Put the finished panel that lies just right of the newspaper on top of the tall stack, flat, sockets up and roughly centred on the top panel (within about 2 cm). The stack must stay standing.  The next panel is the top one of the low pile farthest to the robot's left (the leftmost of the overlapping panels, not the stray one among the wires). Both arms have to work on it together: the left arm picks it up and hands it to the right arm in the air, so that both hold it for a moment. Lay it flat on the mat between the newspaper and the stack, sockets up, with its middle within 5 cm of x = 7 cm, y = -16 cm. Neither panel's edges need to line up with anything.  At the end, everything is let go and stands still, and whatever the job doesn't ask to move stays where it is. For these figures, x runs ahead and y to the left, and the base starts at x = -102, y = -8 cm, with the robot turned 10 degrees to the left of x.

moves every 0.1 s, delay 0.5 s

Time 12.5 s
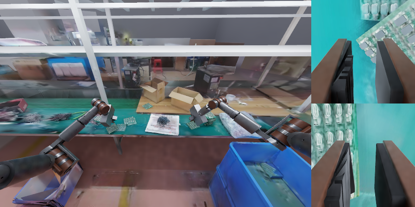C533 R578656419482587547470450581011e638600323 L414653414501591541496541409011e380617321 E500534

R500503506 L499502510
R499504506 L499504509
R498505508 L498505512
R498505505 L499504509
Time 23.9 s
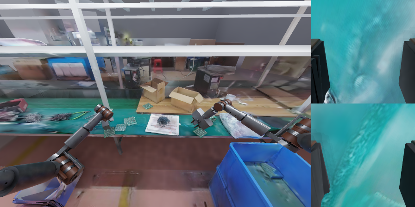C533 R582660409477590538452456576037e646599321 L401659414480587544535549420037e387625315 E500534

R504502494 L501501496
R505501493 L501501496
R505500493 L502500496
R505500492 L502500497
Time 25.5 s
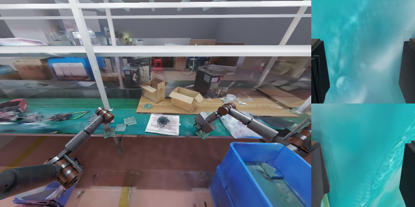C533 R585663403475589537450455574037e653600316 L402662410479587544536549421037e388628313 E500534

R504497490504512501500 L503498489503510500500
R505500490503509500500 L501501489502509500500
R505500490503509500500 L502500490503509501500
R506499489505513501500 L503499488504511501500
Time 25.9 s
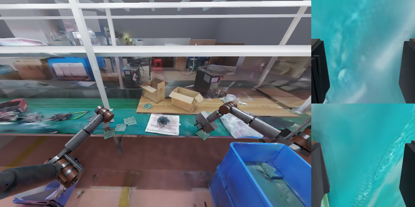C533 R586660401476590536450456575037e655599316 L403659409479587544537549421037e387628313 E500534

R504500491504509501500 L502500489503508500500
R504500490503509500500 L502500489503508500500
R505499489504512500500 L502499489503510501500
R504499490504509501500 L501500489502508501500
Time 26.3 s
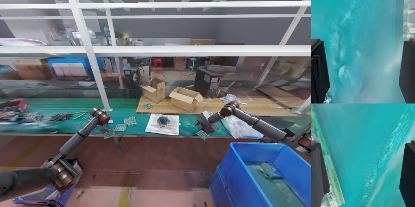C533 R587657398479588544462452579037e658599313 L404657406485586549527552419037e383631309 E500534

R504500491503508501500 L502500491503508501500
R504500492503509500500 L502500491503508500500
R503499492503508500500 L501500490502507500500
R502499493503507501500 L501500492502506501500
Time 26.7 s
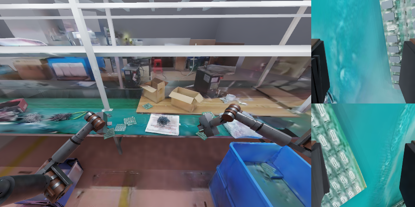C533 R589657394488584553479446581037e661600310 L405656401493582556514557419037e377635302 E500534

R502500494503506501500 L501500494502506501500
R502500494502505500500 L501500494502505500500
R502499494502505500500 L501500494501505500500
R502499495502505501500 L501500494501505500500
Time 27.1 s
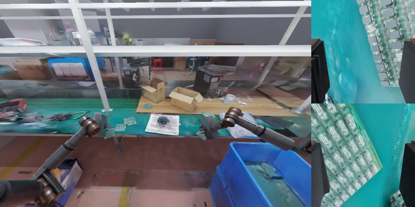C533 R592657390495581558489442581037e662602308 L406656397499580560504560420037e371637297 E500534

R501500496501505500500 L501499495502504500500e498504492
R501500496501504500500 L501500495501503501500e500504493
R500500497501502501500e501498501 L501501497500502500500
R501500497501503500500e501497501 L501500498501503500500
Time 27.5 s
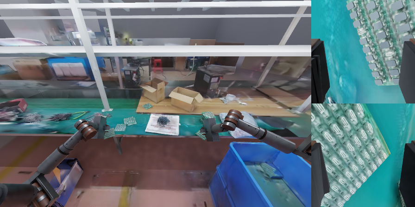C533 R593656388499579561496439579037e662603308 L407656395503579562498562421037e368638294 E500534

R501499498501503500500 L500500497501503500500
R500499498501502500500 L500500497501502500500
R501500497501503500500 L500499497501502501500
R501500497 L501500497
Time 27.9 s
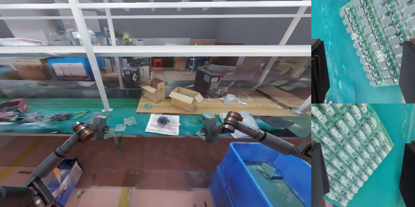C533 R593656386502578562502438578037e661605307 L408656393506578563493563423037e366638291 E500534

R501500498501502500500 L501500498501502500500
R501500498 L501500498
R500500498501502500500 L500500497500502500500
R501500498501503501500 L500500498501503500500
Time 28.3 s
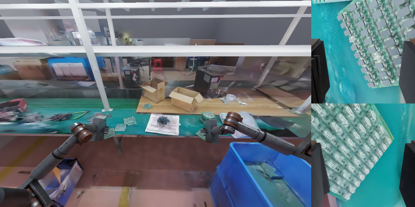C533 R594656385505577563505436577037e661604308 L408656392509577564491564424037e365639290 E500534

R500500497 L500500498
R501500497501502500500 L500500497500502500500
R501500498501503500500 L501500498500502500500
R500500498e499496504 L500500498501502501500e502503496
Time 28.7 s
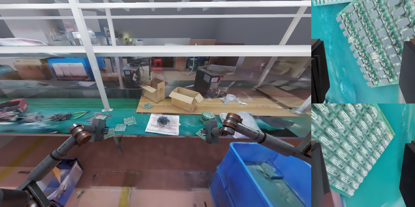C533 R595656385507576564508435576037e660605308 L408655391510576564489565425037e363639288 E500534

R500500499501501500500e501494504 L500500498e503503496
hold
hold
hold
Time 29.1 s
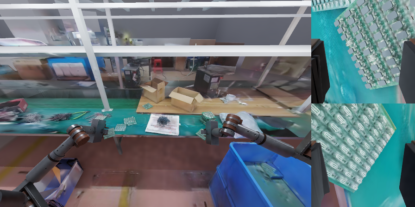C533 R595656384509575565511434575037e660606307 L409655390512576564486565426037e362639287 E500534

hold
R499501495504500499500 L499501495505500499500
R498502491508500499500 L497502489509500498500
R498504489509499499500 L495506485509500498500
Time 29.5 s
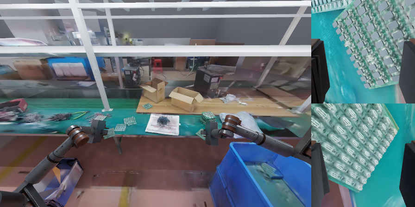C533 R594656383510575565512434574037e660605308 L409656389513575565484566426037e362640285 E500534

R499503492506499499500 L496505490506500499500
R498503492506499499500 L497505490506500499500
R498503491509499499500 L496504489509500498500
R498505489510498498500e502505494 L495508486509500498500
R498504492506499499500e501499499 L497507490506500499500
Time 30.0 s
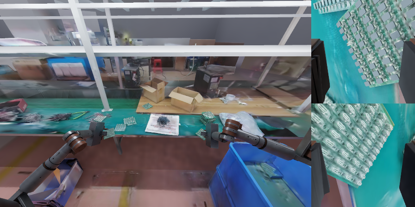C533 R594656381511569571511428568037e660607306 L408655387514569571486573433037e361642278 E500534

R498504493508499499500 L498507491508500499500
R498504493513500498500 L498506492513500498500
R499507492508500498500 L497508492508499498500
R498507494507499499500 L498508494507499498500
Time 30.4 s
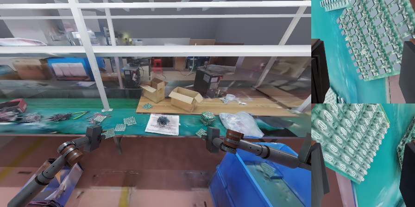C533 R594657378511560579509420559037e661610302 L407656383517559579488581443037e360646264 E500534

R499505495511500499500e497509493 L499506495511500498500
R499508493509500499500e496508495 L498509494509500498500
R498506495509499499500 L498509495508499498500
R499506496509500499500 L498507497509499498500
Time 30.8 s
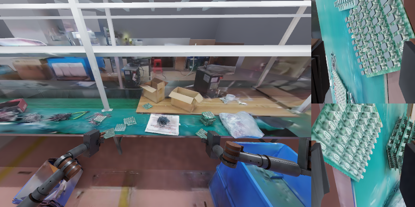C533 R593658375512548587506412547037e661614300 L406658379518546587490589456037e363648248 E500534

R499507496508500499500 L498507497509500498500e522502483
R499505497506500499500 L498507498506500499500
R500505497505500499500 L498507498505499499500
R499504499506499499500 L499504499506499499500
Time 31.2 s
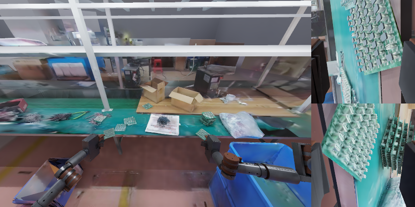C533 R593660374512535593505406534037e659618297 L406659378520531593493595469037e370650236 E500534

R499505499506499499500e495504500 L499505499505500499500
R500504499505500500500e495503501 L500504500505500499500
R499503499504500499500 L499504500505500499500
R499503499504500499500 L499504500504500499500
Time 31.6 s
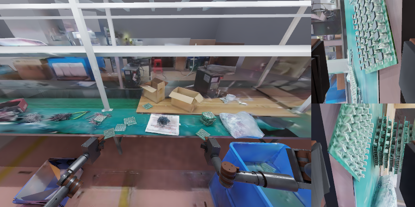C533 R593662373513522597503403522037e657623293 L406662377521518596496598482037e380651230 E500534

R499503499503500500500 L499503500
R499502500503500500500 L500502500502499500500
R499502500503500500500 L500502500504500500500e513501501
R500503499503500500500 L500503500504500499500
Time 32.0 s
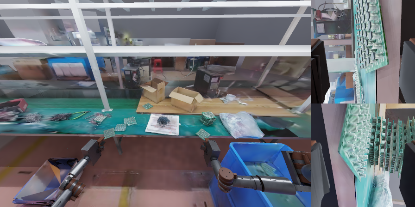C533 R593663372513516598502401516037e656624292 L406663376521511597497599489037e387651228 E500534

R500502500503500500500 L500503500503500499500
R499502500503499499500 L500502501503500499500
R499502500503499499500 L499502501503500499500
R500503499503500500500 L499503500503499499500
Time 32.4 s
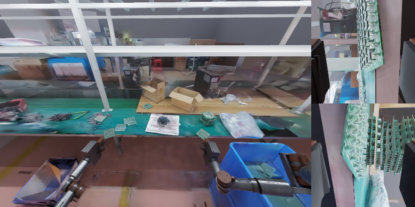C533 R593664373513511599501401510037e654626291 L406664376521506598498600494037e391652227 E500534

R499503499503500500500 L500503500503499500500
R499503500503500500500 L500503500503500500500e501500502
R500502500504500500500 L500502500503500499500e498501503
hold
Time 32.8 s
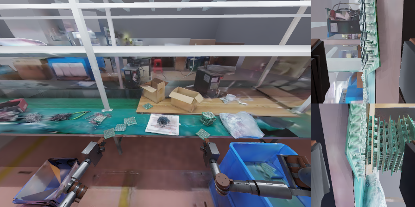C533 R593665373513506599501400506037e653628290 L406665376521501598499600499037e395652228 E500534

hold
hold
hold
hold
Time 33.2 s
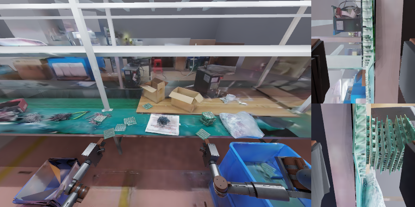C533 R593666373514501599500400501037e651629289 L405666376520496598499600504037e398652229 E500534

R500500503 L500500504
R500501506 L501501506
R501500506 L501500507
R501500505 L501500506
R500500505500500500495 L501500505500500500495
R500500504500500500495 L501500505500500500495
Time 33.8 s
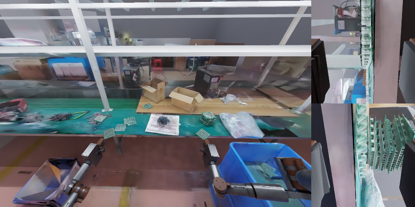C533 R593666373513500599500400500037e651630289 L405666377520495598500600505037e398652230 E500534

R501500504 L501500505
R501500504 L501500504
R501500504 L501500503e494501503
R501500503 L500500503e493501502
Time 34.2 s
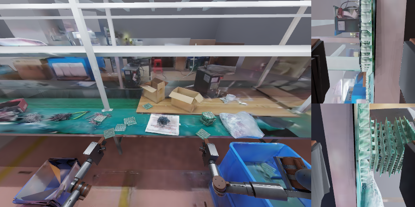C533 R593667374513500599500400500036e650630290 L406666379520495598500600505036e398652232 E500534

R500500502 L501500502
R500500502 L500500502
R500500502 L500500503
R500500502 L501500503
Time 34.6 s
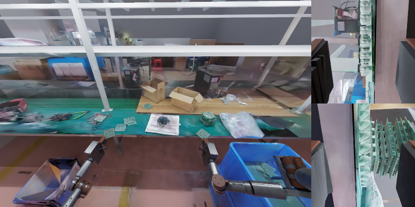C533 R593667376513500599500400500033e650629290 L406667381520495598500600505033e398653234 E500534

R500500502 L501500502
R501500502 L500500502
R501500502 L500500502
R500500503 L500500502
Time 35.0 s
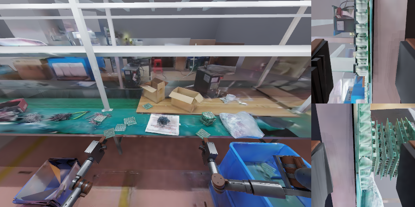C533 R593667377513500599500400500033e650629291 L406667382520495598500600505033e397653234 E500534

R500500503 L501501502
R500500502 L501500503
R501500502 L500500503e494501502
R501500502 L500500502e494500502
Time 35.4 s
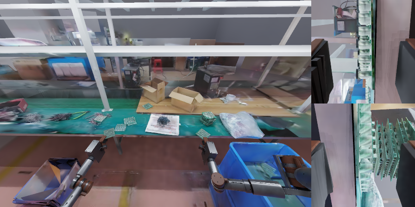C533 R593667378513500599500400500033e650629291 L406666383520495598500600505033e397653235 E500534

R500500501500500500495 L501500501500500500495
R500500500500500500495 L500500500500500500495
R500500500500500500490 L500500500500500500490
R500501500500500500490 L500500500500500500490
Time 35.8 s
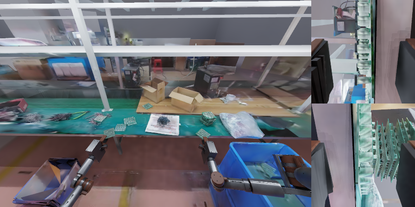C533 R594667379513500599500400500033e650629291 L406667384520495598500600505033e397653236 E500534

R500500500500500500490 L500500500500500500490
R500500500500500500490 L500501500500500500490
R500500500500500500492 L500500500500500500492
R500500500500500500493 L500500500500500500493
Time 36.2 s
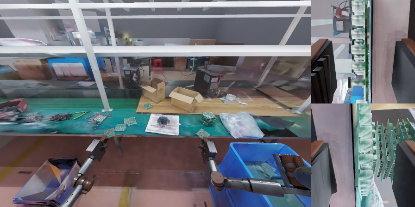C533 R594667379513500599500400500027e650629291 L407667385520496598500600504026e396653237 E500534

R500500500500500500494 L500500500500500500494
R500500500500500500495 L500500500500500500495
R500500500500500500495 L500500500500500500495
R500500500500500500505 L500500500500500500505
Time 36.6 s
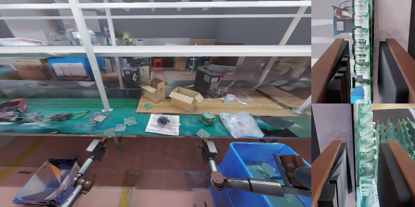C533 R594667379513500599500400500013e650629291 L407667385520495598500600505013e396653237 E500534

hold
hold
hold
R500494500 L500494500
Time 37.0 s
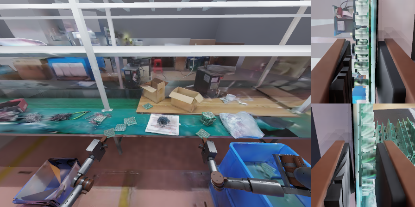C533 R594667379513500599500400500011e650629291 L407666385520495598500600505012e396653237 E500534

R500488500 L500488500
R500486500 L500486500
R500488501 L500488500
R500488500 L500488499
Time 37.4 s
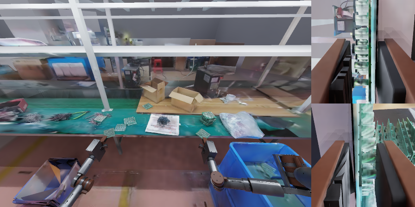C533 R594667379513500599500400500011e650629291 L407666385520495598500600505012e396653237 E500534

R500486500 L500487499
R500485500 L500486499
R501485500 L500485499499500500500
R500485500 L500485500
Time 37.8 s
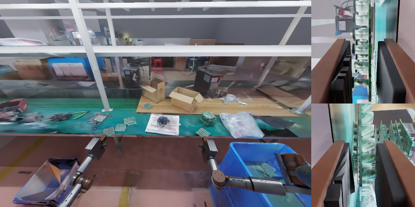C533 R593663379513500599500400500011e651627292 L407662385520495598500600505012e395653236 E500534

R500489500 L500488500
R500489500 L500489499
R500487499 L500487499499500500500
R500485499 L501486499
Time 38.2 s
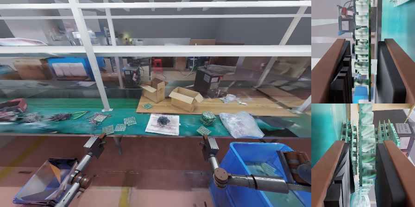C533 R593656379513500599500400500011e653625294 L407656385520496598500600504012e394653235 E500534

R500485500 L501486499
R500486500 L500486500499501500500
R500489500 L500488500
R500489500 L500488499
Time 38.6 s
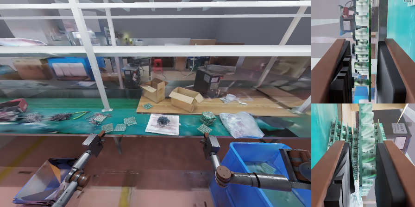C533 R593652379513500599500400500011e655623295 L406651385520497598500600503012e392653235 E500534

R500487500 L500487499
R500485500 L500486500
R500485499e502489509 L500486500499500500500
R500485499e502488510 L500485499
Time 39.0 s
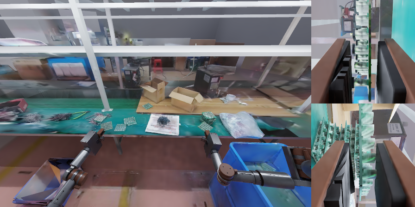C533 R593646379513500599500400500011e656621296 L407646384520498598499600502012e389653235 E500534

R499488500 L501488499
R500494501 L500495500
hold
hold
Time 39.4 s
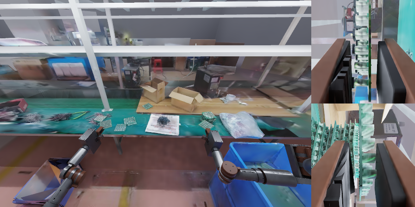C533 R593640378513500599500400500011e657619297 L406641384520499598500600501012e387653235 E500534

hold
hold
R500500504501498500500e502496502
R501498516503494500500e508485507
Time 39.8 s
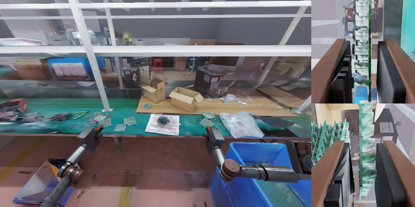C533 R593636379513500599501400500011e658616300 L406637384520500598499600501012e386653236 E500534

R507497531505491499500e515471512
R516497542505488499500e521460513
R527498546503488498500e525453511
R540499545500490498500e525452507
R547499540498492499500e523455502
R546499531497496498500e518465499
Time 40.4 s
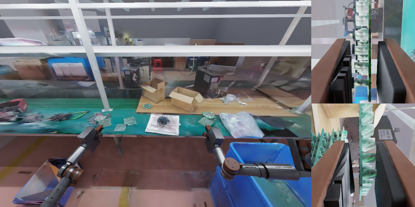C533 R593637385504497600502400496011e662609302 L406637384520500598499600501012e386653236 E500534

R532498518e511479498
R513498507e504492499
R502500502
hold
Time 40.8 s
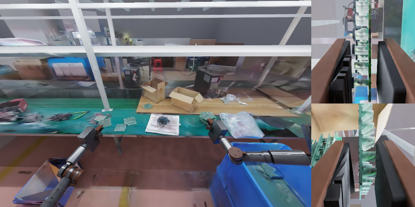C533 R608638403487497599502400497011e670593305 L406637384520500598499600501012e386653236 E500534

hold
hold
R500501500
R500503501
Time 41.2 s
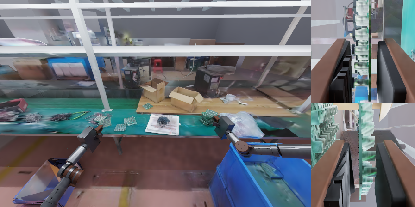C533 R617637407487498599500400498011e674585305 L406637384520500598499600501012e386653236 E500534

R500504501
R500504501
R500504501
R499503501
R499503501
hold
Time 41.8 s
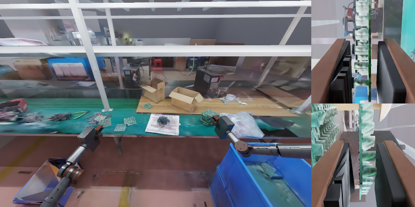C533 R617637408487498599500400498011e674586305 L406637384520500598499600501012e386653236 E500534

R500502500
R500502500
R500502501
R500503500
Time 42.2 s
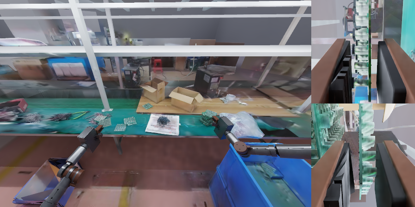C533 R616639408487498599500400498011e673587305 L406637384520500598499600501012e386653236 E500534

R500503500
R500503500
hold
R500502500
